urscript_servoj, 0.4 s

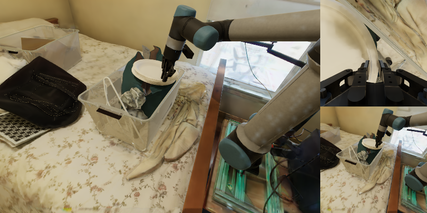R joints -208 -99 116 -115 -83 110, 465 -65 333, 18 5 -98, -66 74 -9, 18. Camera 217 562 715, 29 -70 -65, -90 -44 8
servoj([-3.6348, -1.7286, 2.0280, -2.0074, -1.4483, 1.9200])
rq_move(202)

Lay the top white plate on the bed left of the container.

servoj([-3.6032, -1.7921, 2.0983, -2.0880, -1.4806, 1.9593])
rq_move(255)
